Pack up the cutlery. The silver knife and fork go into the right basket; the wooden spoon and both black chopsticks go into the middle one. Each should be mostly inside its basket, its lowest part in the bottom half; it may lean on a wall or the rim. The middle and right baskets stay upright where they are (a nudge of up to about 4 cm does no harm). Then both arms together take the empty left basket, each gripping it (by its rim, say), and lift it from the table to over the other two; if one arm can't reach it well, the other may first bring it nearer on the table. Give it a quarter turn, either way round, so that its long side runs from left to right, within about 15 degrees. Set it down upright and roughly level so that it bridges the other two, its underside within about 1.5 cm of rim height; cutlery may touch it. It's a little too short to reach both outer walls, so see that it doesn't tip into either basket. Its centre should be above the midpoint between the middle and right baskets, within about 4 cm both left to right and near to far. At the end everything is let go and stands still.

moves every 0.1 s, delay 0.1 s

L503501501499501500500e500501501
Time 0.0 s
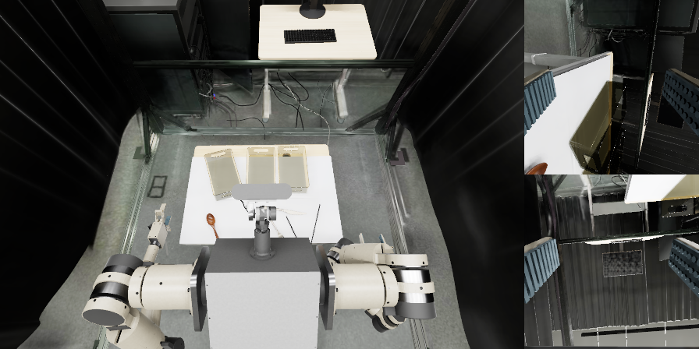C561 R608777333499527596400492501077e563765298 L384790364499535594496407535077e400768227

L512504503497503502500e498503504
L523507505496506504500e497505508
L531510505494509506500e496507512
L536511504491511508500e494509517
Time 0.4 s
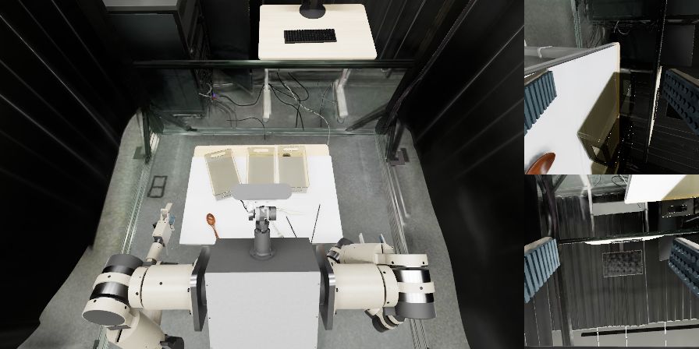C561 R608777333499527596400492501076e563765298 L391793365504541591502409541076e399770230

L539511503490512510500e493511521
L537511500491512512500e493510522
L533510497491511514500e493509522
L527509494491511516500e493509524
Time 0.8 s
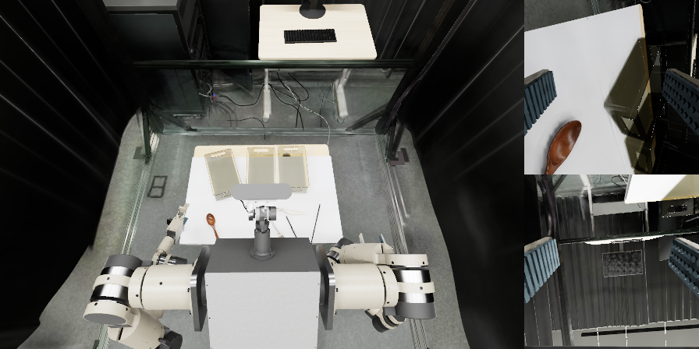C561 R608777333499527596400492501076e563765298 L407799365511556582525418552076e396774238

L520507492492510517500e493508524
L513504490493508517500e494507522
L508502490494506516500e495506521
L503500491496505514500e495504519
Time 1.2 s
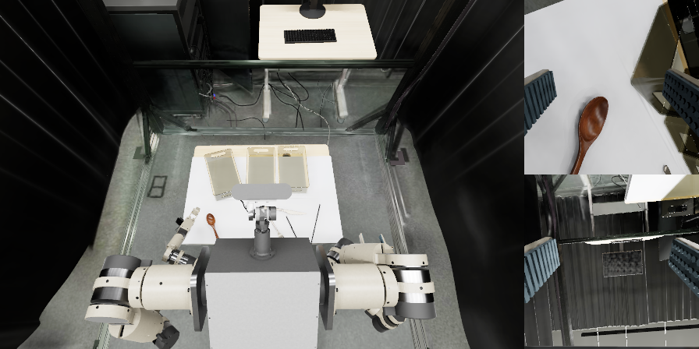C561 R608777333499527596400492501076e563765298 L414802361506568573551435557076e394777248

L500499493497504512500e496503515
L499499495497502509500e498502512
L499498497499501505500e499501508
Le499500502
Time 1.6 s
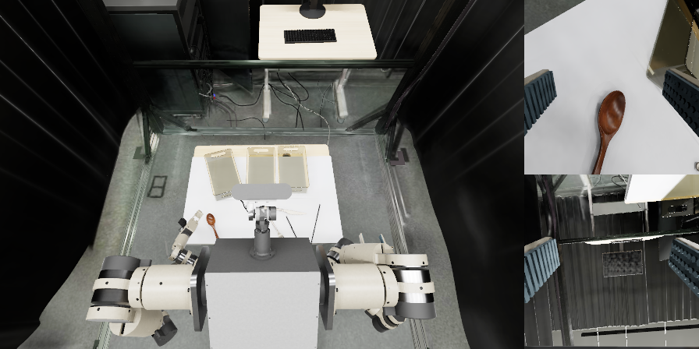C561 R608777333499527596400492501076e563765298 L414802358498572569563447557076e392778254

hold
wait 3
L507503500498502500500e501501506
L525509497495506503500e503503519
L542514493492511507500e506504535
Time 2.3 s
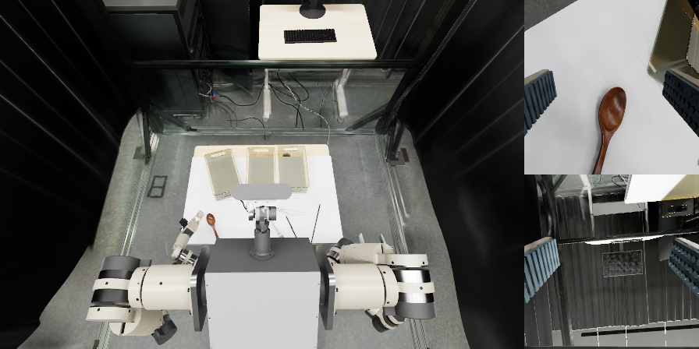C561 R608777333499527596400492501076e563765298 L417803357499574567565450557076e393779257

L546517490490514512500e508502546
L537515489490515518500e510499553
L521510490492513523500e510495554
L504504495495510524500e509492548
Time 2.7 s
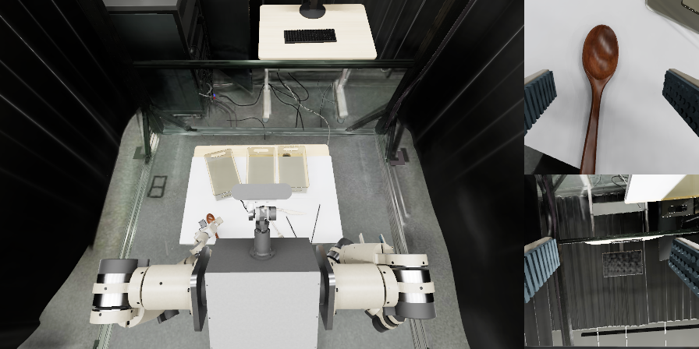C561 R608777333499527596400492501076e563765298 L433811352493583555584475548076e396779275

L494498500498507521500e507492537
L493496502500503514500e504494522
L497498502501501505500e502497508
hold
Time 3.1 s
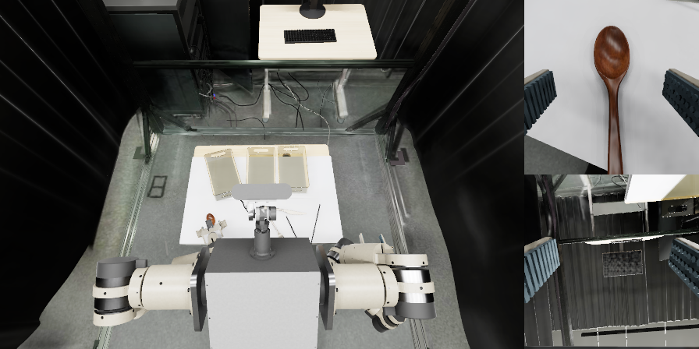C561 R608777333499527596400492501076e563765298 L432810351476581553591500541076e398776289

hold
hold
hold
L501504500500500500461
L502509500500500500461
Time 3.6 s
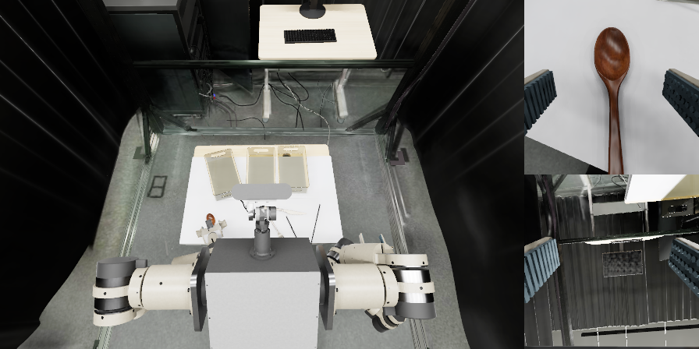C561 R608777333499527596400492501076e563765298 L432811351476581554591500541072e398776289

L501510499500500500470
L501510499500500500489
L501510499
L501510499
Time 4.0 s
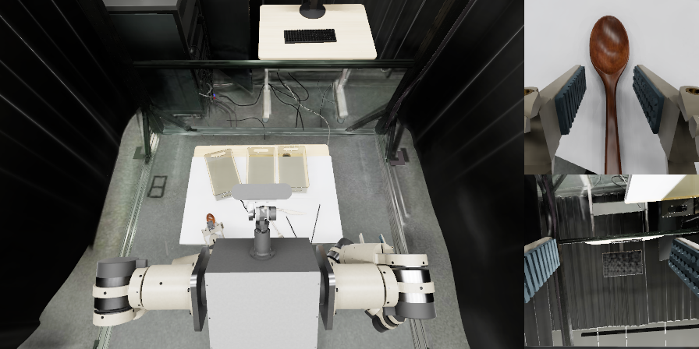C561 R608777333499527596400492501076e563765298 L433815351477581554591500541038e397777288

L501511499
L501511499
L500508499
L500506499
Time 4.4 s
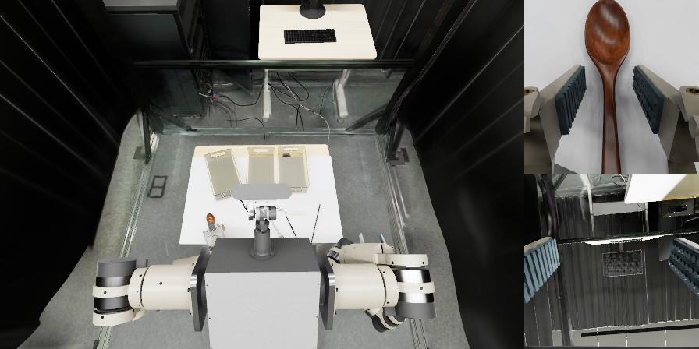C561 R608777333499527596400492501076e563765298 L433819351477581554591500541038e396777287

L500504500
L500503500
L500502500499500500462
L500501500499500500462
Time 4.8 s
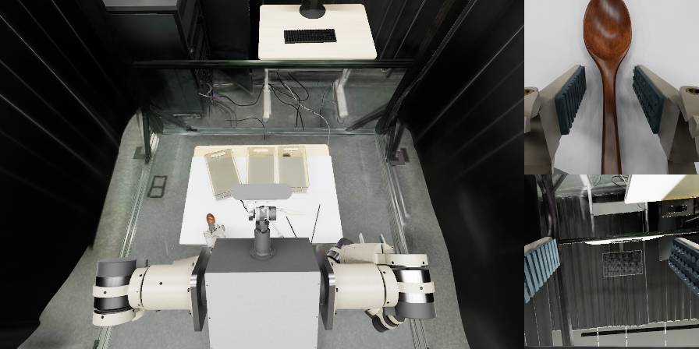C561 R608777333499527596400492501076e563765298 L433821350476581553591500541032e396777286

L500500500500500500473
L500500500500500500479
L499499500500500500479
L500499500500500500479
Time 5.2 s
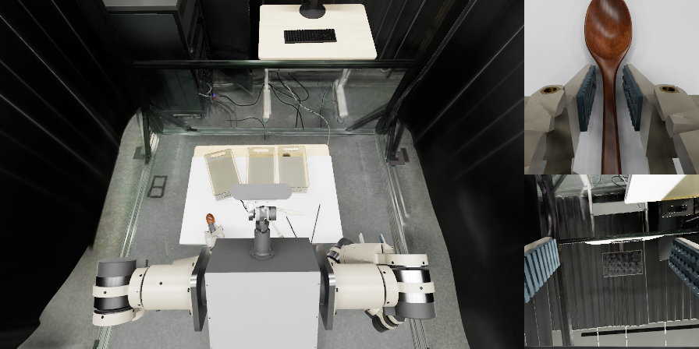C561 R608777333499527596400492501076e563765298 L433820350476581553591500541021e396777286

hold
L500501501500500500514
L501502502
L501501501500500499477
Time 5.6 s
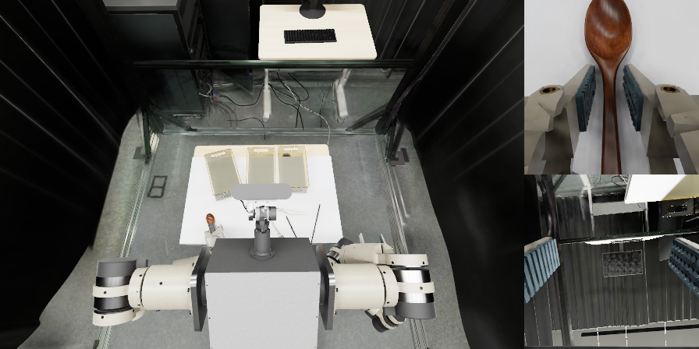C561 R608777333499527596400492501076e563765298 L433820350476581553591500541027e396777286

L500501500500500499468
L499501500500500500478
L500500500500500500479
L500500500500500500479
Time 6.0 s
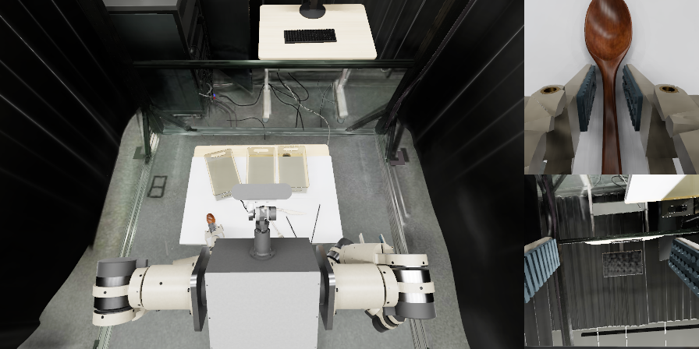C561 R608777333499527596400492501076e563765298 L433820351477581553591499541021e396777286

L500501500500500500479
L500494500
L500488500
L501486501
L500486500
L500487500
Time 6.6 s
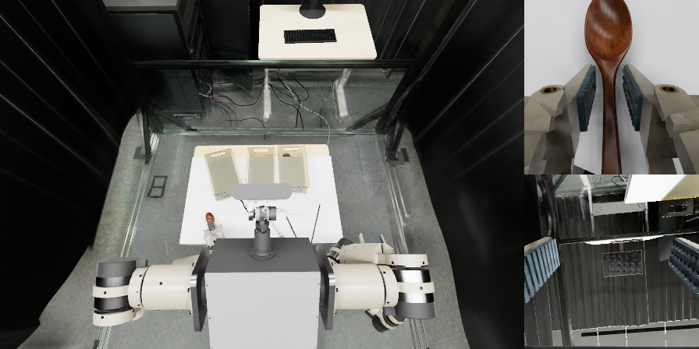C561 R608777333499527596400492501076e563765298 L433816350477581553591499541021e397777288

L501487501
L501486501
L501486500
L501486500
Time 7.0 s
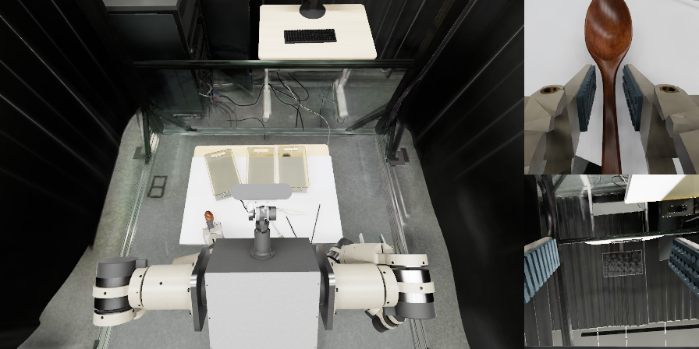C561 R608777333499527596400492501076e563765298 L433810350477581553591499541021e399776289

L501486501
L501486501
L500486501
L500486500
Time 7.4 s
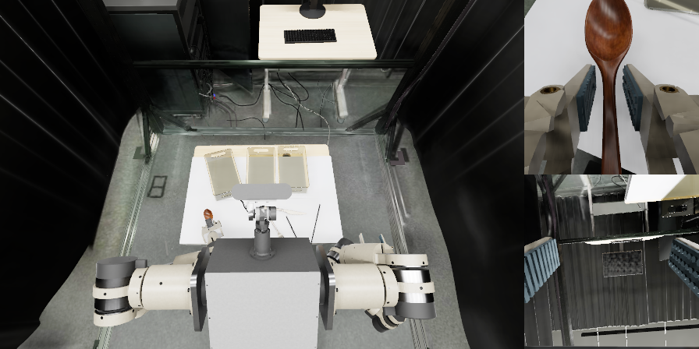C561 R608777333499527596400492501076e563765298 L433804350477581553591499541021e402775291

L501486500
L501487501
L501487501e512498499
L501492500e509499496
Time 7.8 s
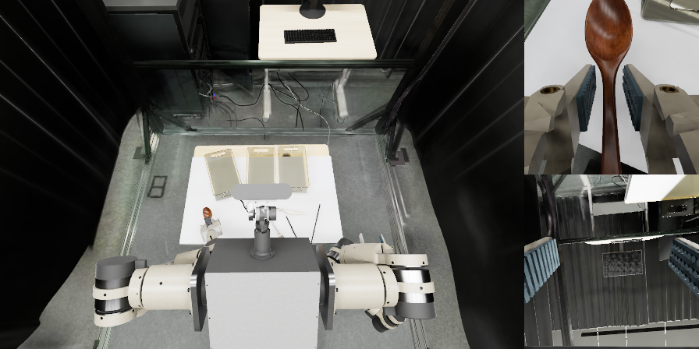C561 R608777333499527596400492501076e563765298 L433798350477581553591499541021e404774293

hold
hold
hold
L503499504500502501490e500499503
L513497515502509502490e499496511
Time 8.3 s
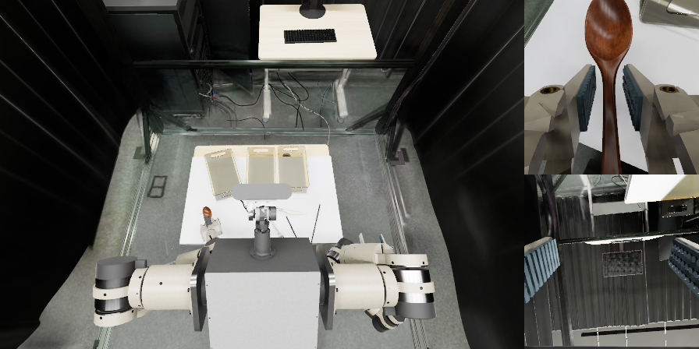C561 R608777333499527596400492501076e563765298 L433797351477581553592499540021e406774293

L526494528504518504490e496493520
L536492536505524506490e495489529
L544490542506529508490e493484536
L548489545506533511490e492479540
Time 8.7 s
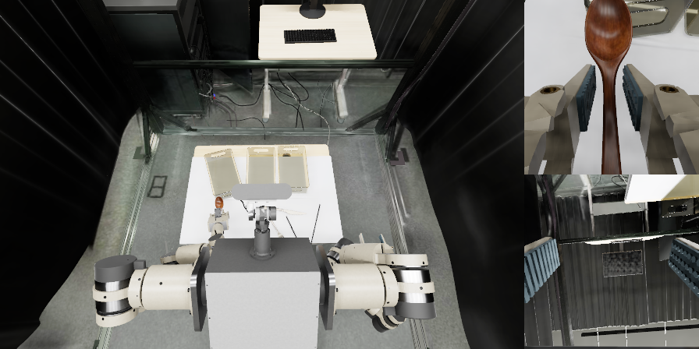C561 R608777333499527596400492501076e563765298 L447795364490577563599505511021e404770303

L548489544507534512490e491474542
L545489542507533512490e489470542
L539489541506532514490e490465541
L533487539506529513490e490462538
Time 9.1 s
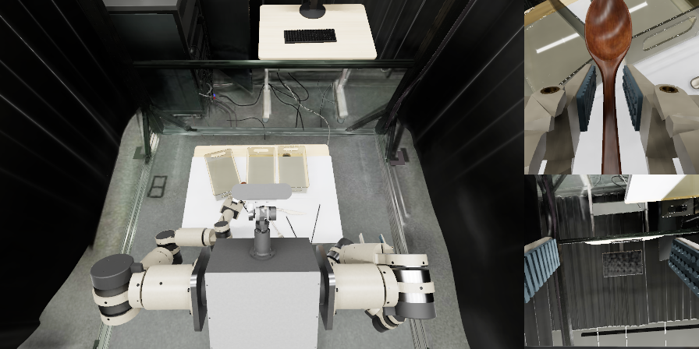C561 R608777333499527596400492501076e563765298 L467791382511571569589524461021e400759320

L526486537506525511490e490462533
L519485535506522510490e490463528
L514483531505518508490e491465523
L509483526505513506490e493470517
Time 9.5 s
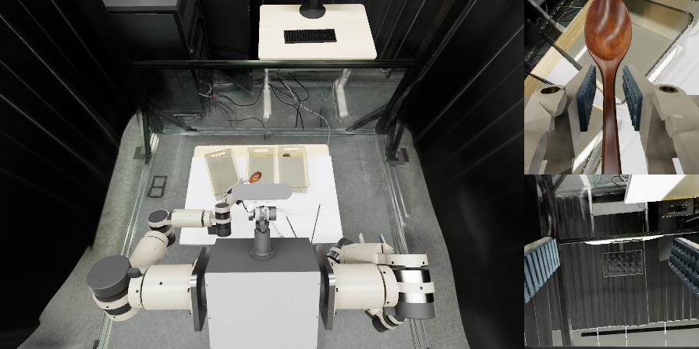C561 R608777333499527596400492501076e563765298 L478785397526569568563541434021e396743333

L506486520504509504490e495478512
L502491512502505502490e496487506
L500496504e498495502
hold
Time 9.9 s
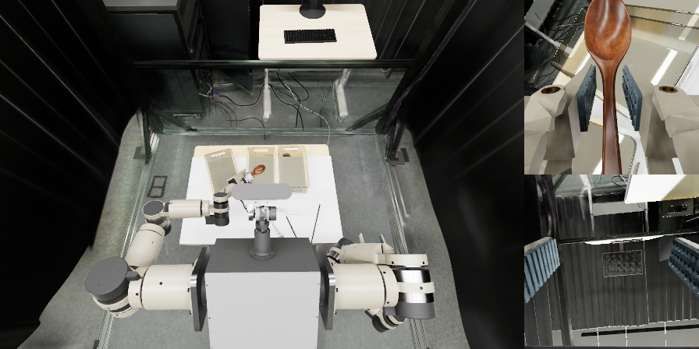C561 R608777333499527596400492501076e563765298 L481781404531567567553546429021e394735338

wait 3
L503504501499500499490e501499501
L509514504495498497490e507495502
L514523508491495494490e513490504
L517526513489491490490e518485504
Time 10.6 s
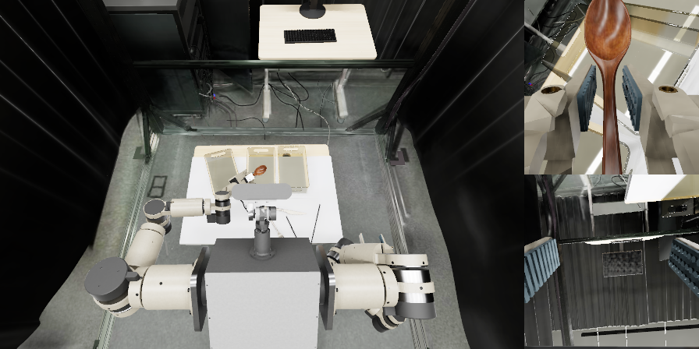C561 R608777333499527596400492501076e563765298 L483785406532570564557540428021e396733338

L516522521489488487490e521483504
L514512530491486485490e522483503
L512500535493485484490e522483502
L510490536496486484490e520485501
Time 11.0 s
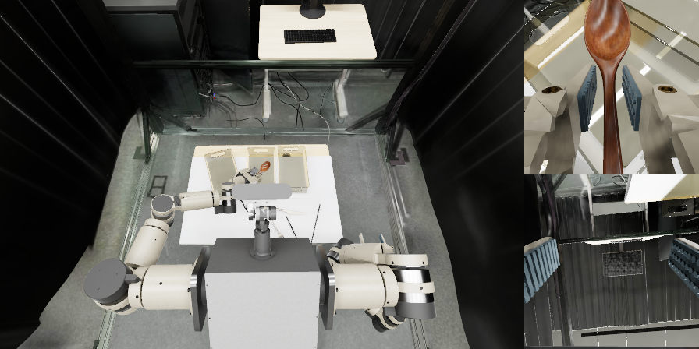C561 R608777333499527596400492501076e563765298 L490793416536572559576515436020e404726340

L508485532498489486490e515488500
L504487520499494492490e509493500
L501494508500498497490e503497500
hold
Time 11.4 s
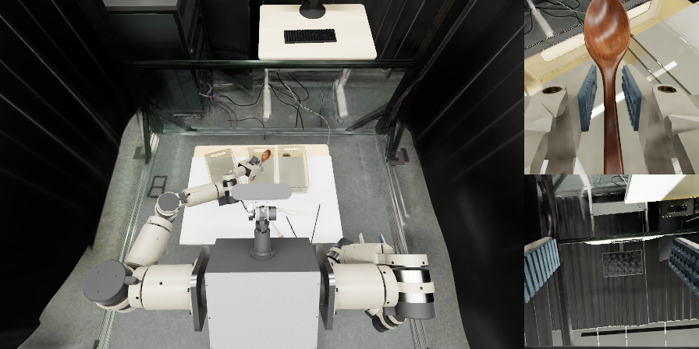C561 R608777333499527596400492501076e563765298 L493788426540568562585499447020e410722340

hold
hold
hold
L500505500
L501511500
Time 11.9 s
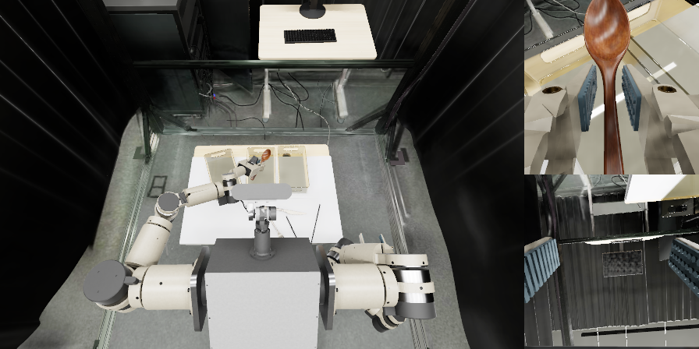C561 R608777333499527596400492501076e563765298 L493789427540567562585499447020e410722340

L501514499
L500513499
L500513499
L500513499
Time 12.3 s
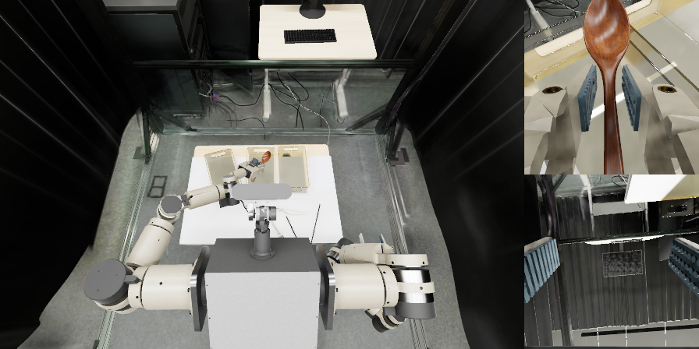C561 R608777333499527596400492501076e563765298 L493794427540567562585499447020e411725339

L500513500
L501513500
L501513499
L500513499
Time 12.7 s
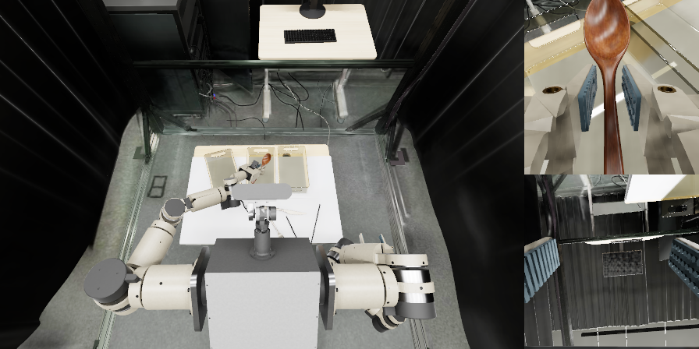C561 R608777333499527596400492501076e563765298 L493799427540567562585499447020e414729337

L500513500
L501513500
L501513499
L500514499
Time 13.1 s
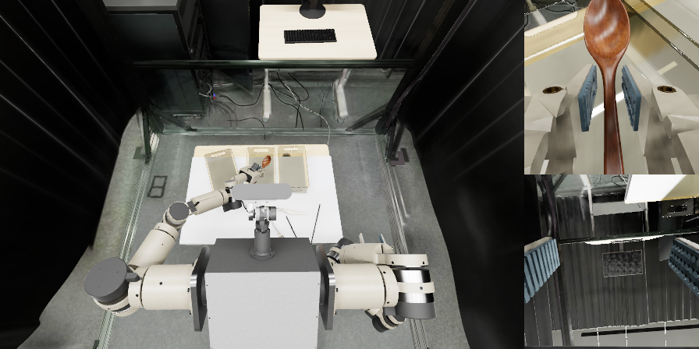C561 R608777333499527596400492501076e563765298 L493805427540567562585499447020e417732335

L500514499
L501513499
L501512500
L501512500
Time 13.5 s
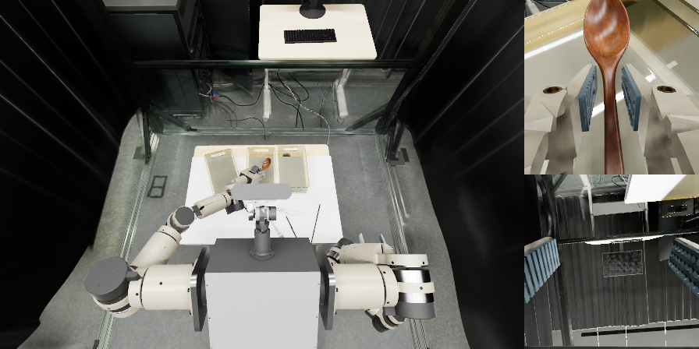C561 R608777333499527596400492501076e563765298 L493810426540567562585499447020e421735332

L501509500
L500507500
L500503501501500501514
L500500501500500501513
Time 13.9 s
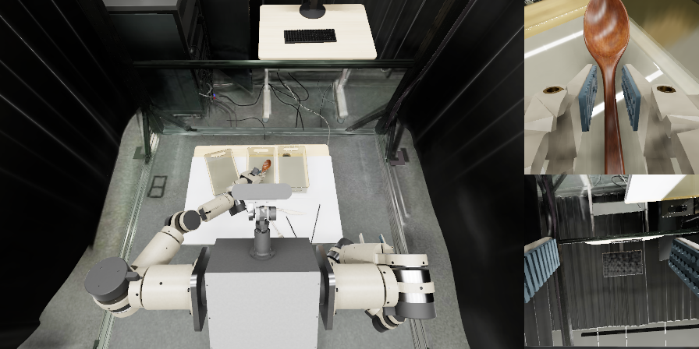C561 R608777333499527596400492501076e563765298 L493814426540567563585499447020e426735329

L500500500500500500511
hold
hold
Le502494502
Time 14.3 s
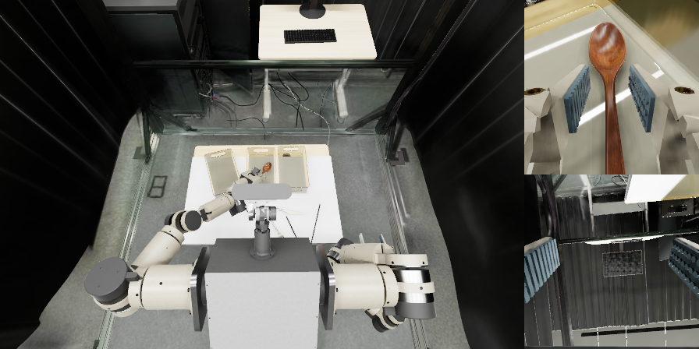C561 R608777333499527596400492501076e563765298 L493814426539567563585500447031e427734330

Le503494502
L499493501e501491504
L501488500e491488510
L500492500e489495508
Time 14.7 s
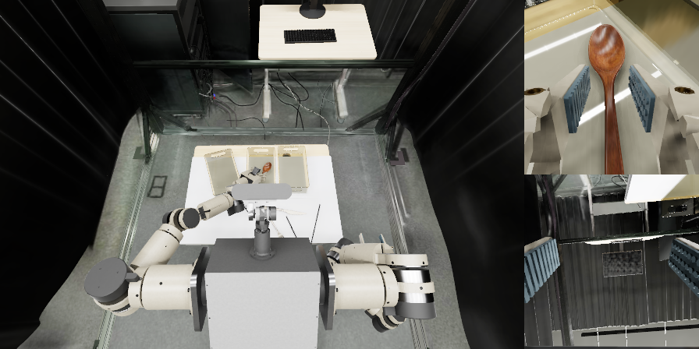C561 R608777333499527596400492501076e563765298 L494812426539567563585500447031e425732331

L500492499e490496506
L501489499
L501492500
L501491499
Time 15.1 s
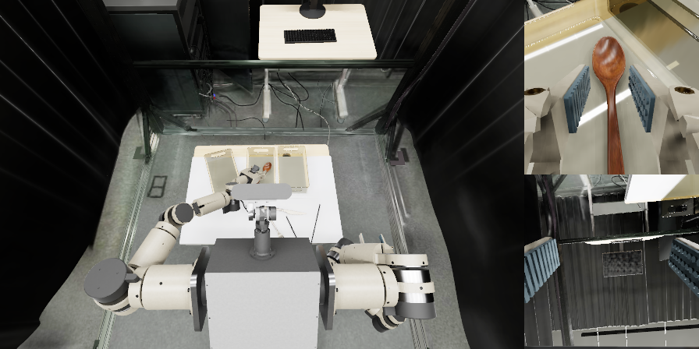C561 R608777333499527596400492501076e563765298 L493808427539567563585500447031e420730335

L501487498
L502491499
L502493499
L502491499
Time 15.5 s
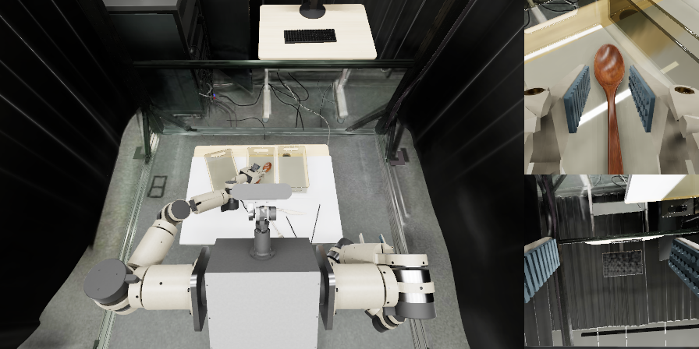C561 R608777333499527596400492501076e563765298 L493805427539567563585500447031e417728336

L501489499
L501489499
L502489499
L502489499
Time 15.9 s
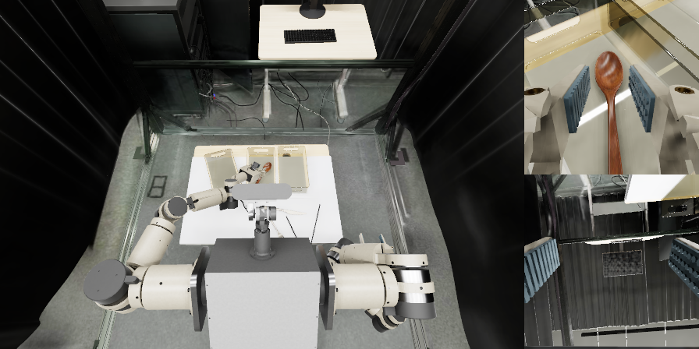C561 R608777333499527596400492501076e563765298 L493801426539567563585500447031e415725338

L501494499
L501498499
hold
L502499499
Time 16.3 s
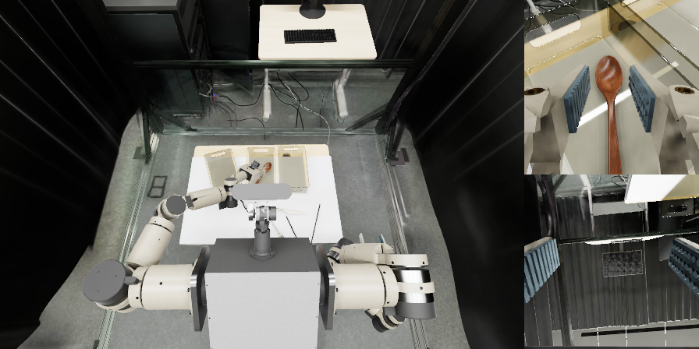C561 R608777333499527596400492501076e563765298 L493799427539567563585500447031e414723339

hold
hold
hold
hold
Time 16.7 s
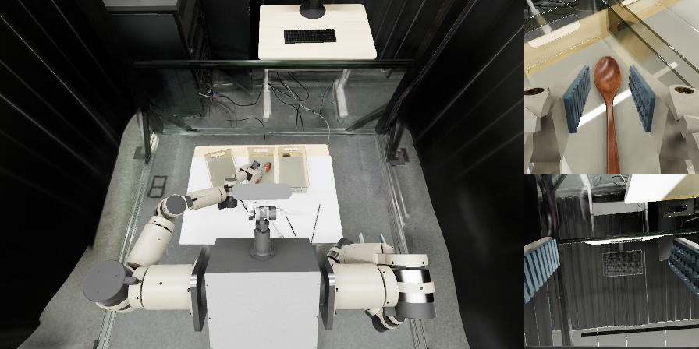C561 R608777333499527596400492501076e563765298 L494799426539567563585500447031e414723339

L500499500499499500500e502499500
L500497500498496498500e501499500
L501494499496493495500e499501500
L500492498494489492500e498503499
